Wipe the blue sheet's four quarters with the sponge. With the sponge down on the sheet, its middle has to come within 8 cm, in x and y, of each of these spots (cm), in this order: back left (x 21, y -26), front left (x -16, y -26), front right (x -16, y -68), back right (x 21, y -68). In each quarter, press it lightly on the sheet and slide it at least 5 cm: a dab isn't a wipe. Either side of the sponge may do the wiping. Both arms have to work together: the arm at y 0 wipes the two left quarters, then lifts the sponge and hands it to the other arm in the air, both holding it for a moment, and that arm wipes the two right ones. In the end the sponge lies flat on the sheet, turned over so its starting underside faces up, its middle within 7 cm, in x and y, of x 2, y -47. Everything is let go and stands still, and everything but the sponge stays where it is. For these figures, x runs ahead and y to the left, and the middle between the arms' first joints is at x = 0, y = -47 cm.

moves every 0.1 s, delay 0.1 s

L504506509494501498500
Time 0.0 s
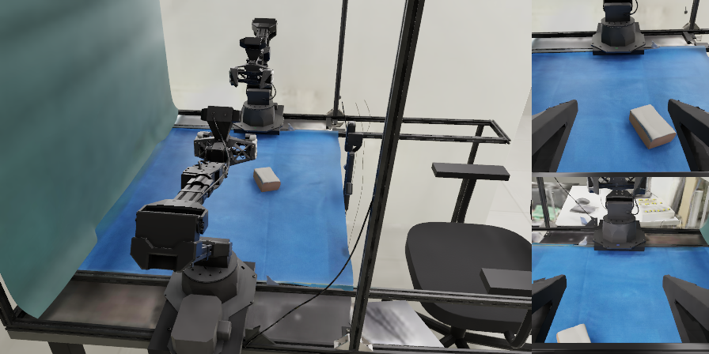C532 R485618589487504401401496513073 L477624507511509599599501489072

L508513518488501497500
L515519532481501495500
L518522541476501493500
L521527546472499493500
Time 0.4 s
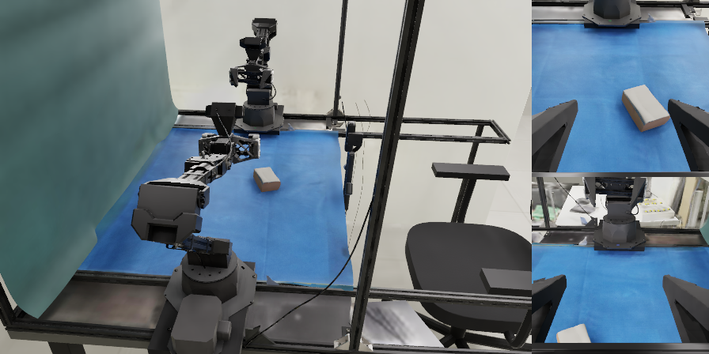C532 R485618589487504401401496513073 L480632513513526596599496488072

L522528548470498494500
L522530549470496497500
L522531548471495498500
L521532547471493500500
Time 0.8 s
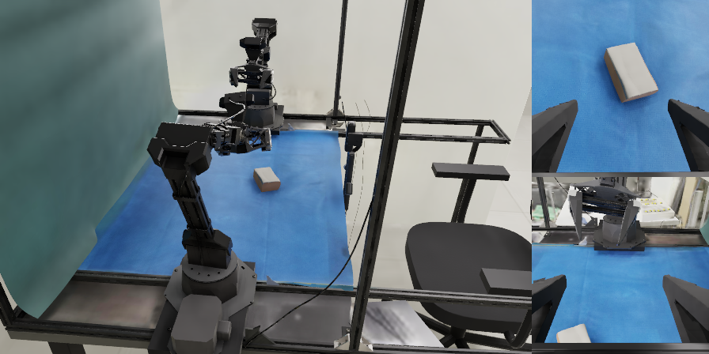C532 R485618589487504401401496513073 L488646529513560579599485495072

L520532547471492500500
L519533545472490502500
L519533543473489503500
L516533538475488504500
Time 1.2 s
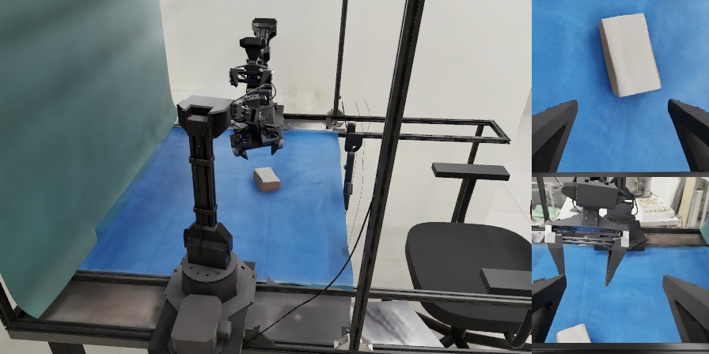C532 R485618589487504401401496513073 L495662543505586551599488512072

L514533533477488505500
L509523525483490504500
L507516518488492504500
L503501512495496502500
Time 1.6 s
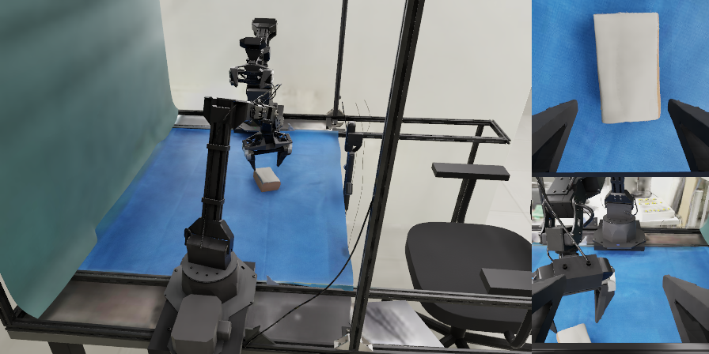C532 R485618589487504401401496513073 L499678552494597524596500527072

L502491508
L501485506503499500500
L500484506504499499500
L500483506504499499500
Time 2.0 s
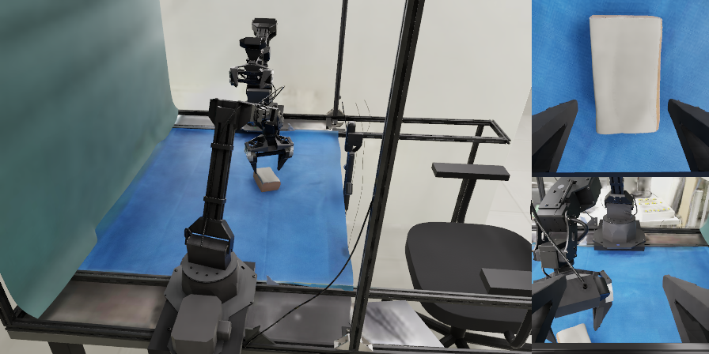C532 R485618589487504401401496513073 L499681553492598518596503529072

L500483505504499499500
L501484504503500499500
L500486503
L500489503
L500494502
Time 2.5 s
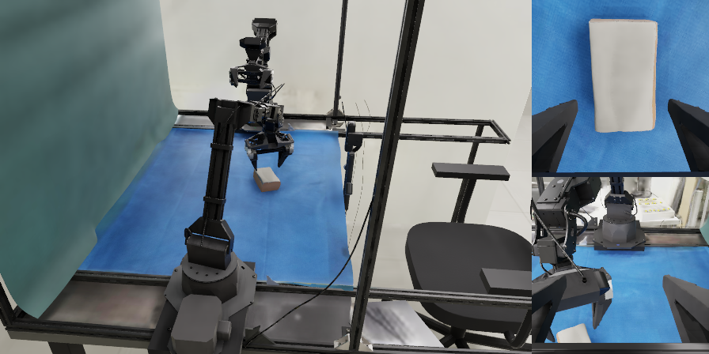C532 R485618589487504401401496513073 L500679554492598520596502529072

L500497501
L499498500
hold
hold
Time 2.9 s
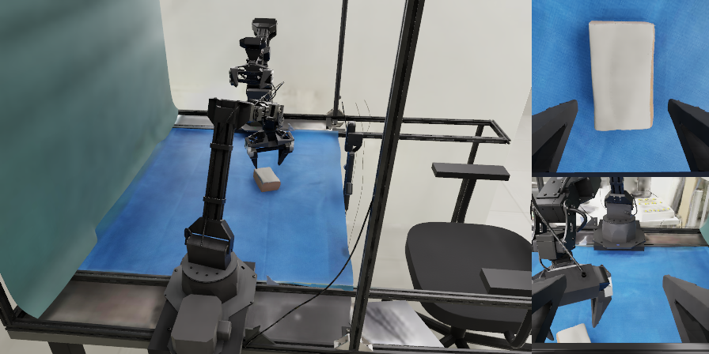C532 R485618589487504401401496513073 L500677555492597521596501529072

hold
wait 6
L499510501
L498520502500499500500
L499533500
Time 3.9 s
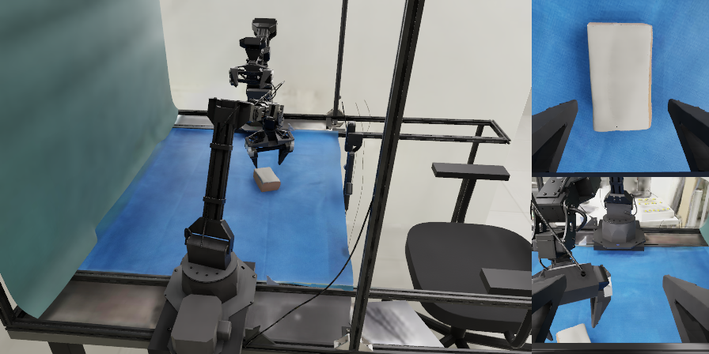C532 R485618589487504401401496513073 L500677555493597523596500529072

L498545499
L498544497498498501500
L497539497498499501500
L498526497
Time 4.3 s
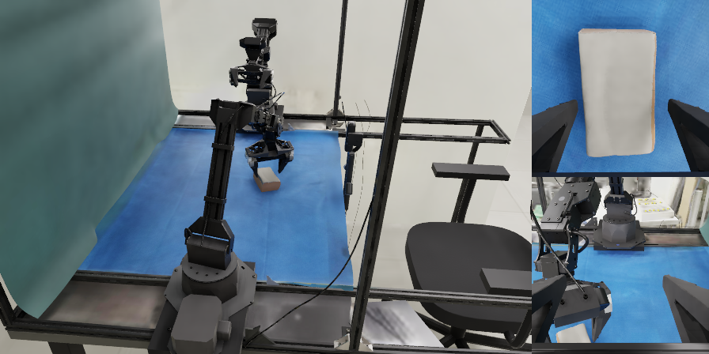C532 R485618589487504401401496513073 L500687556493597524596500529072

L498519497497499501500
L498513497497499501500
L498512497497499501500
L497511498
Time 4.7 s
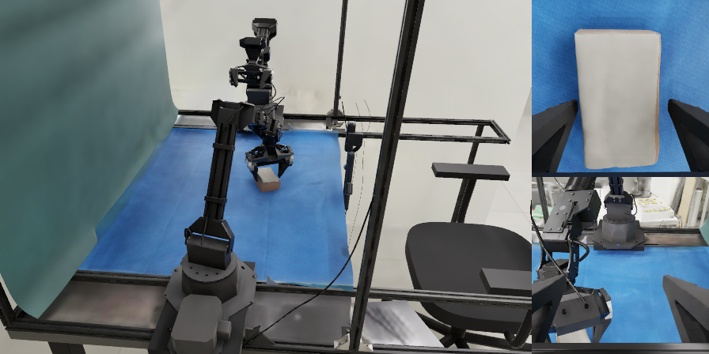C532 R485618589487504401401496513073 L500690556493597523596500529072

L499509498
L500507498
L499504500
L500502500
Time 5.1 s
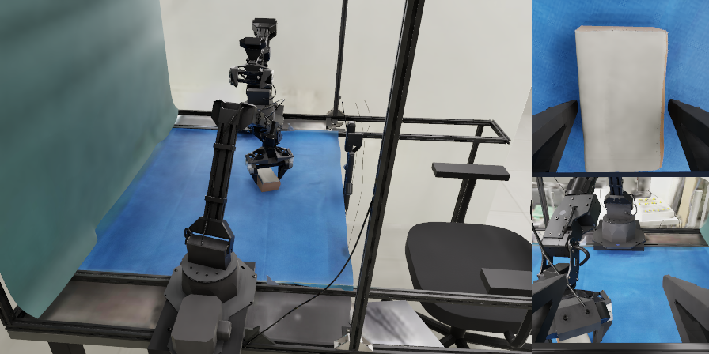C532 R485618589487504401401496513073 L500692555492597521596501529072

hold
hold
hold
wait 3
L499500500500500500460
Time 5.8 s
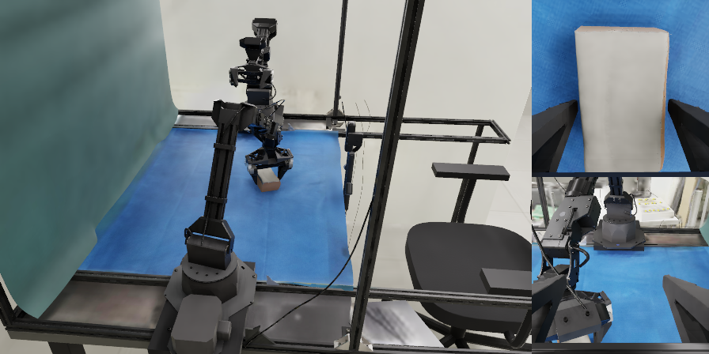C532 R485618589487504401401496513073 L500692555492597521596501529072

L500500500500500500460
L500500500500500500466
L500500500500500500481
L500499501501500500481
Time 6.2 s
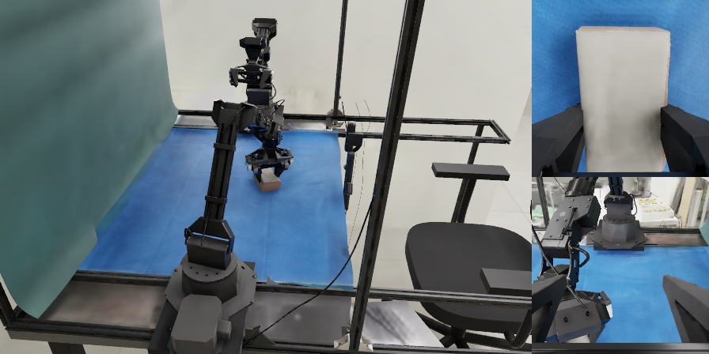C532 R485618589487504401401496513073 L500692555492597521596501529046

L500500500500500500481
L495491497
L490482493500501500490
L476478484500504500490
L465473477501506500490
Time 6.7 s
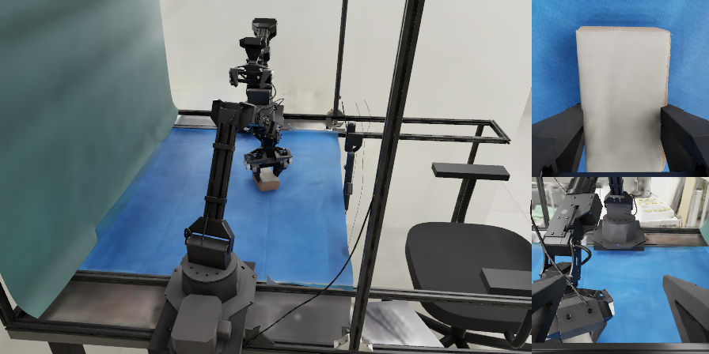C532 R485618589487504401401496513073 L498691553492598520596502528046

L451477467501506500490
L442482461501507499490
L437487456501508499490
L434492453500508499490
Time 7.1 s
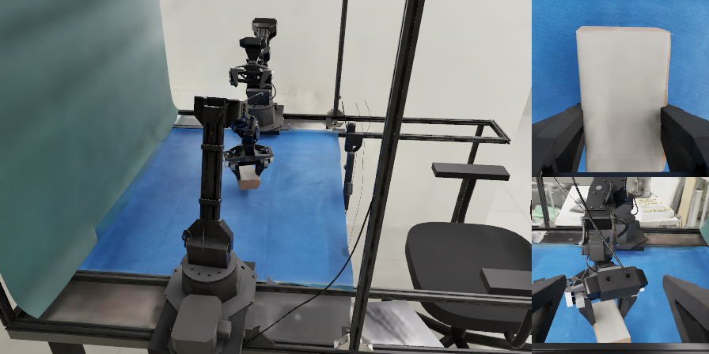C532 R485618589487504401401496513073 L481684543494597522598502519046

L435496452500508500490
L435499452500508500490
L436502451500509499490
L436505451500508499490
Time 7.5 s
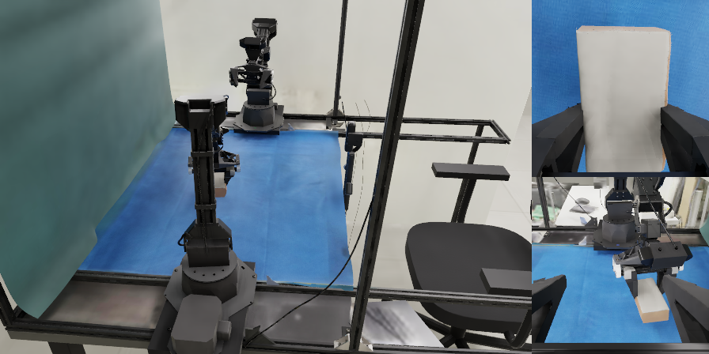C532 R485618589487504401401496513073 L457682528496597523600502507046

L437510451500507499490
L438513451499507499490
L444516455499507499490
L450519458499506498490
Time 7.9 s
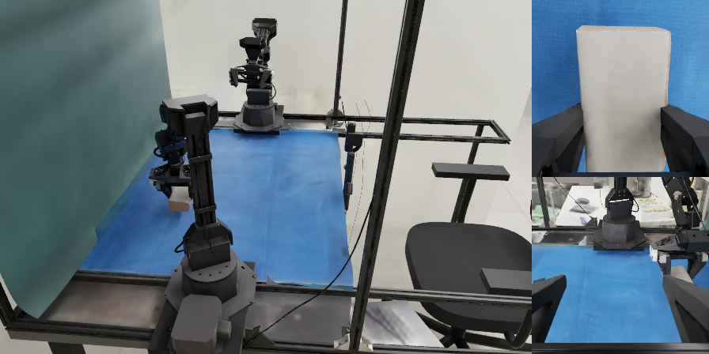C532 R485618589487504401401496513073 L433684513499597523600502496046

L462523466499505498490
L471527472499504497490
L485528481499502497490
L495527487498501497490
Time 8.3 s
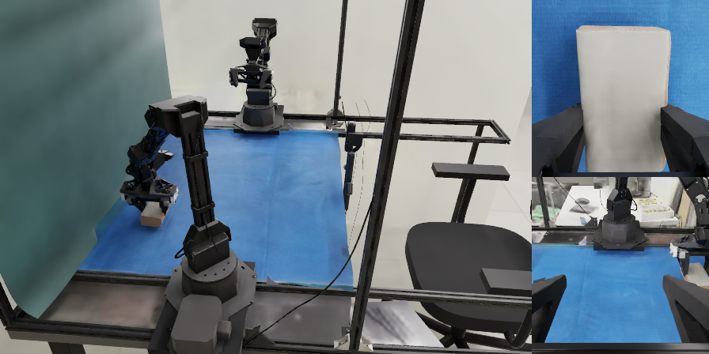C532 R485618589487504401401496513073 L418689503500597524599503489046

L502519492
L505512494
L506509494
L506509494
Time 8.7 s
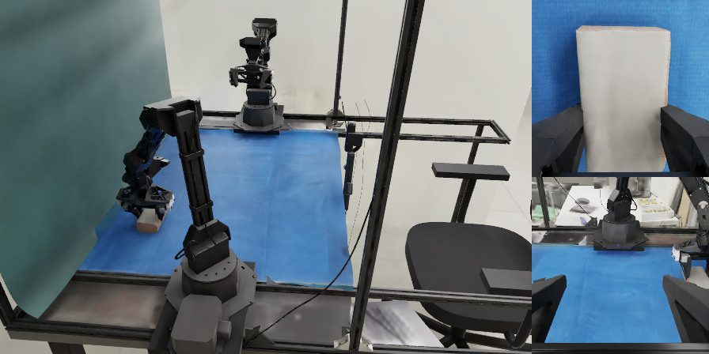C532 R485618589487504401401496513073 L416693502500597524599502488046

L507508495
L506508495
L506507495
L506507495
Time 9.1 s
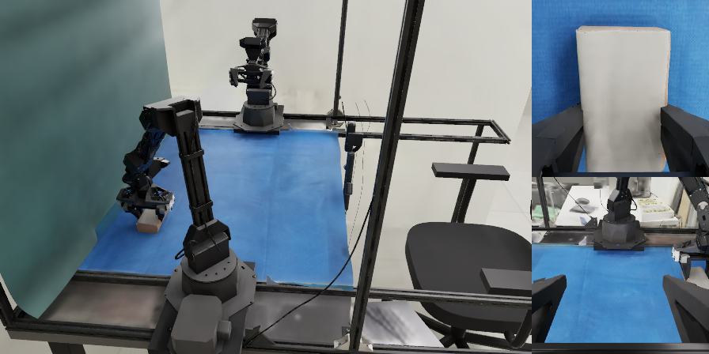C532 R485618589487504401401496513073 L416693502501597524599502488046

L505506496
L505506495
L505506495
L505505495
L505506495
L505506495
L504505496
L504505496
L505506496
L505505496
L505506495
L516504494
L527501494
L544502493
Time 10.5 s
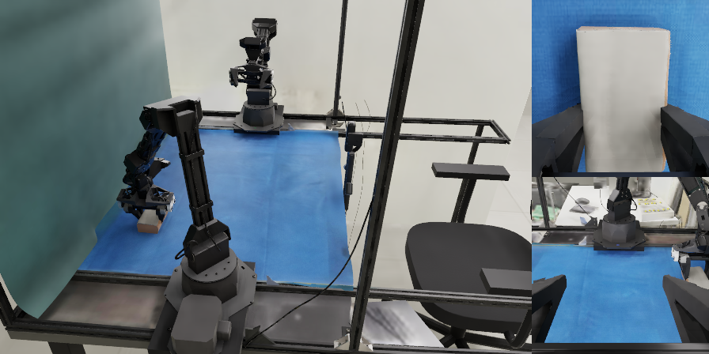C532 R485618589487504401401496513073 L417693501500597525599502489046

L555502494
L564503494
L566503492
L567503491
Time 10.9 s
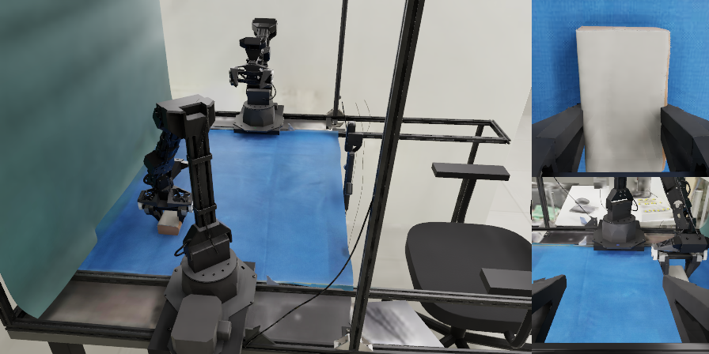C532 R485618589487504401401496513073 L434693499501597524600502490046

L567504491
L567504490
L566504490
L565504489498503500490
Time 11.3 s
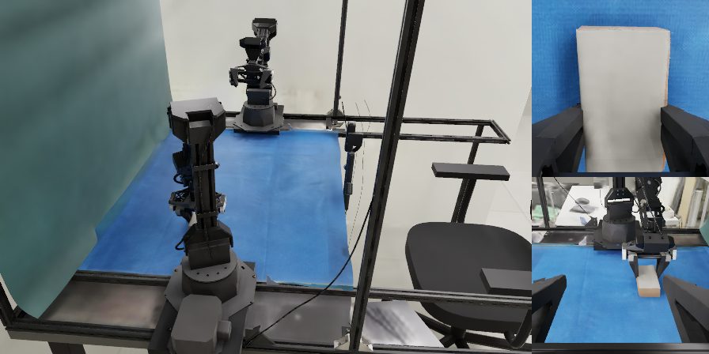C532 R485618589487504401401496513073 L452693498501597525600501491046

L564504489498503500490
L564504489499503500490
L564504489498503501490
L563503489499503501490
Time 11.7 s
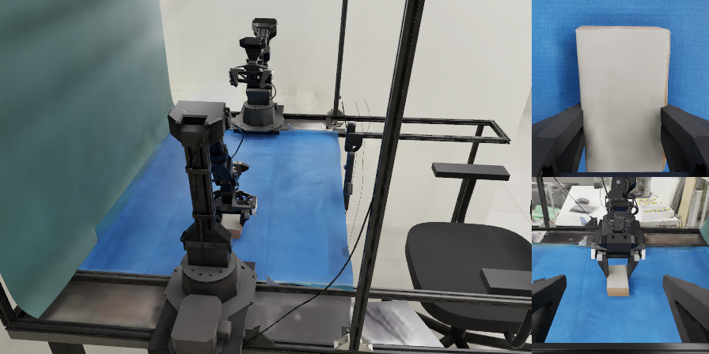C532 R485618589487504401401496513073 L477693495502597524600500492045

L563502491499504501490
L564502492499504501490
L564502492499504501490
L562502493500503501490
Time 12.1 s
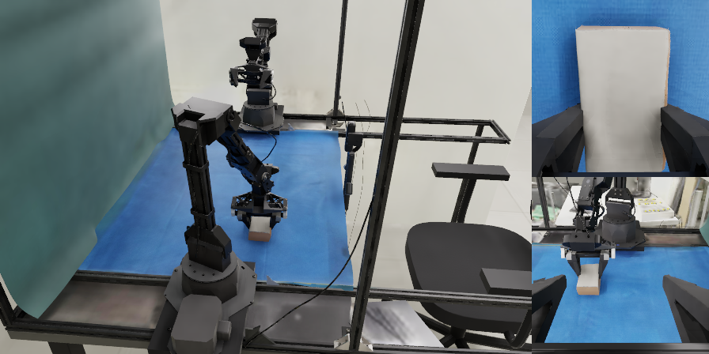C532 R485618589487504401401496513073 L497693492501597524600501491045

L561502493500503500490
L552502494500503500490
L545501495
L529501495
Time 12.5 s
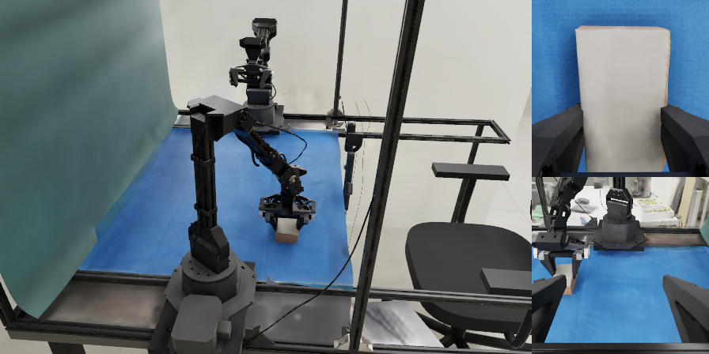C532 R485618589487504401401496513073 L514693491501597524600502490045

L518501496
L509502497
L507501497
L507501498
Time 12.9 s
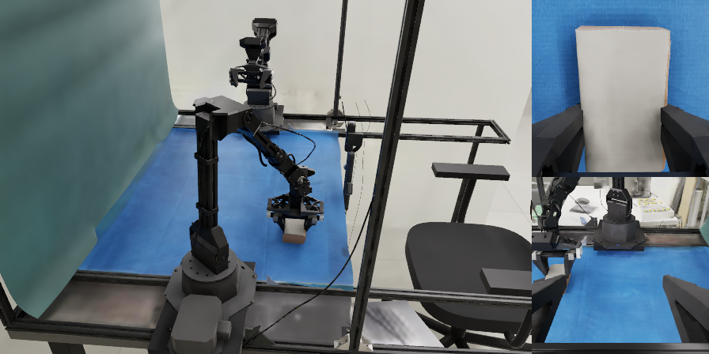C532 R485618589487504401401496513073 L518694490501597523599502490045

L507501497
L507501497
L507501498
L506501497
L507501498
L507501497
L508500498
L507501498
L506490500
L504479501501500500490
L499463512509500493490
L495451524516502484490
L485448535523501480490
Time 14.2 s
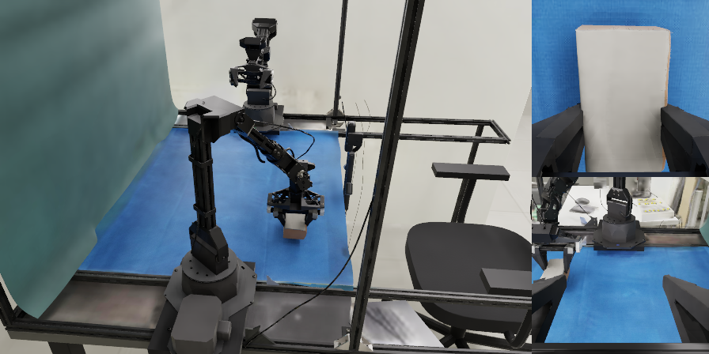C532 R485618589487504401401496513073 L519687491505596527599498489046

L476450541526498480490
L474454545529497483490
L473457546530497485490
R499501495 L473461546531497489490
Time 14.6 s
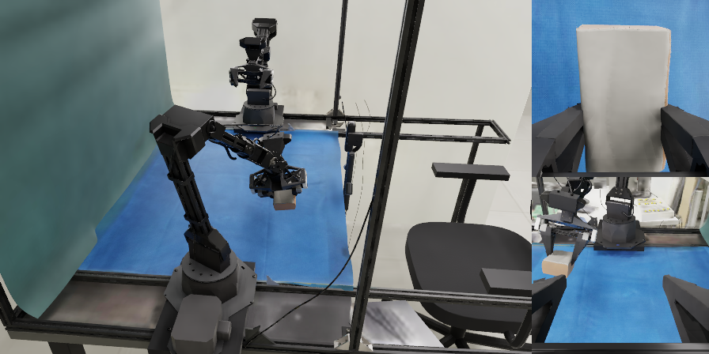C532 R485618589487504401401496513073 L511670505525580554597479487046

R499504490 L473462547533496490490
R498506483499500499500 L473464546534497494490
R497505479 L473466546534496497490
R496506473497500499500 L472469545533494499490
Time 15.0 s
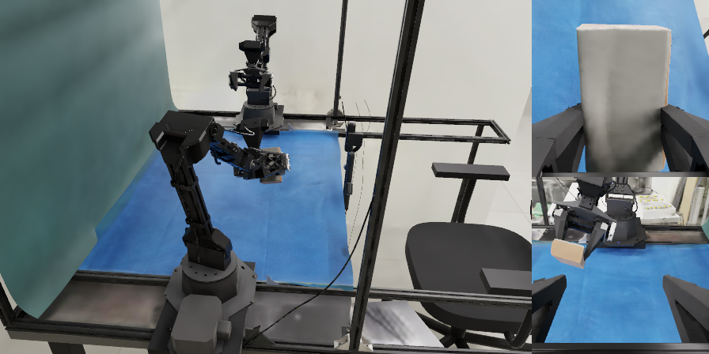C532 R485621585487505401401497513073 L502657522529551581595476481045

R496506469496500500500 L471470545533493500490
R496507467496500500500 L471471544533493502490
R495507467497501500500 L472471544533493504490
R495506470497501499500 L473469544533492506490
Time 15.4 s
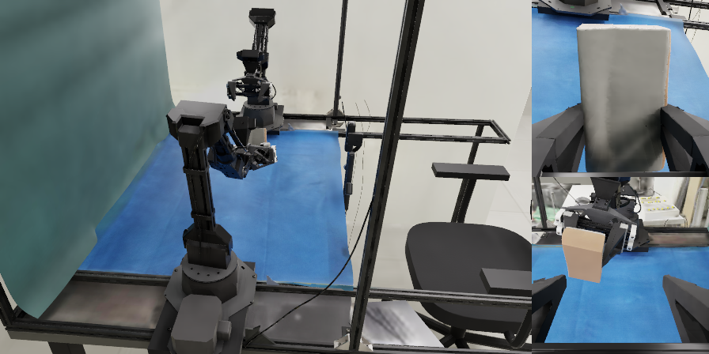C532 R483626575487503401401498513073 L492648537522518596597484481045

R497504473497500500500 L474469543532491507490
R498503479497500500500 L478473536527492506490
R498500482497500500500 L482476530523493505490
R499498490 L490483518514496503490
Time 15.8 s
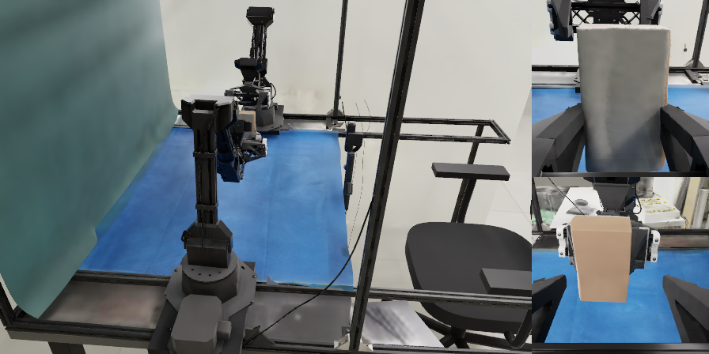C532 R482629566487502401401499513073 L483640550512486598599498487045

R500496496 L496489509508498501490
R500495499 L499492504504499500490
R500494500 L500492502503500500490
R501494500 L501493503
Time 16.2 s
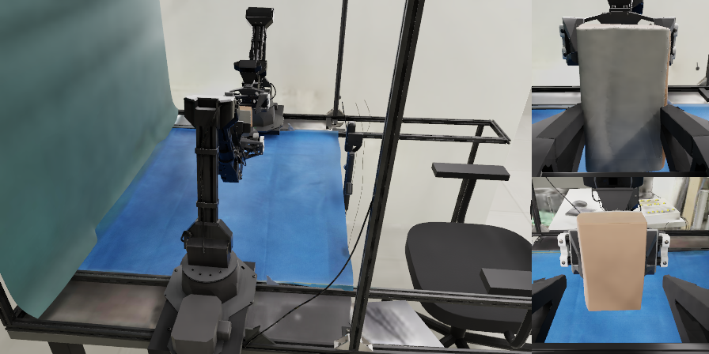C532 R482630564487501401401499513073 L481639553509480597600500490045

R501494500 L501493502
R500494500 L501494502
R500495500 L501496501
R500496500 L500497500
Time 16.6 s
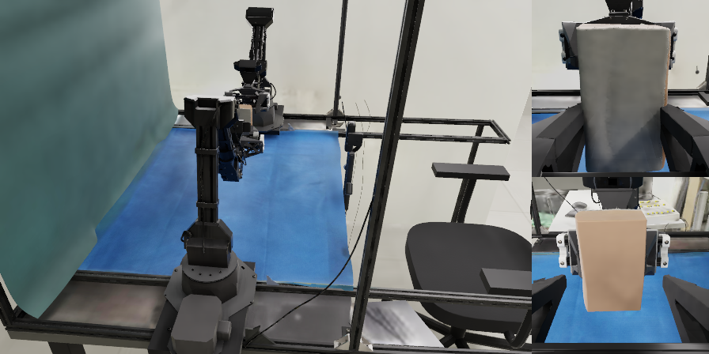C532 R482629564487501401401499513073 L481637553510478597600500490045

R500498501
R501498501
hold
hold
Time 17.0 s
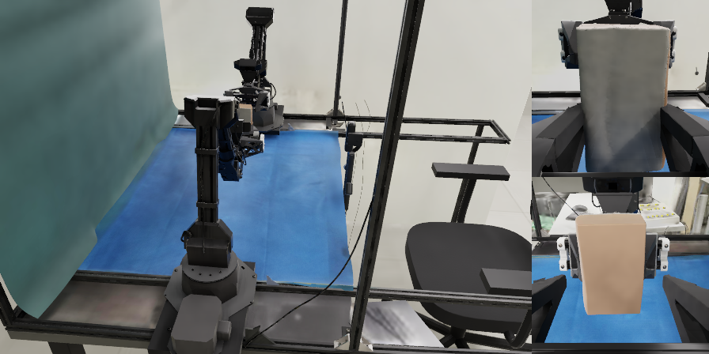C532 R482628564487500401401499513073 L481637553510478597599500490046

hold
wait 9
R501499492
R502498483
R502499474
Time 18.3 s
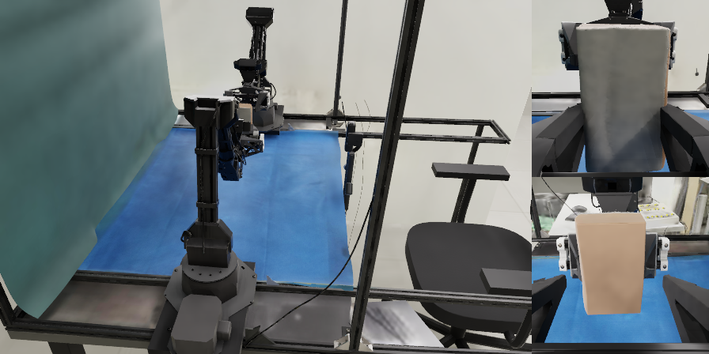C532 R482628563486500401401499514073 L481637553510477597599500490046

R501500469
R499499472
R499499476
R499499484
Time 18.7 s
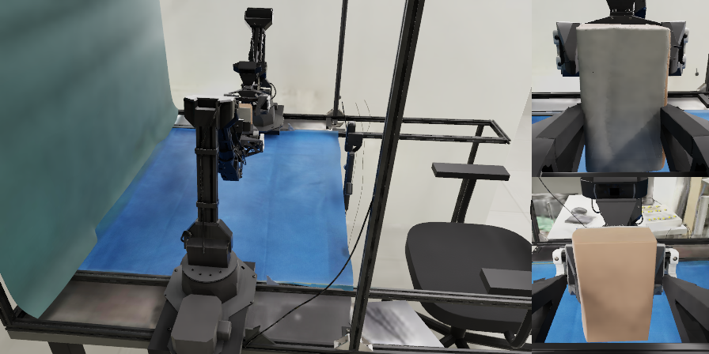C532 R481628554486500401401499514073 L481637553510477597599500490046

R499499491
R501500496
R501500497
R500499497
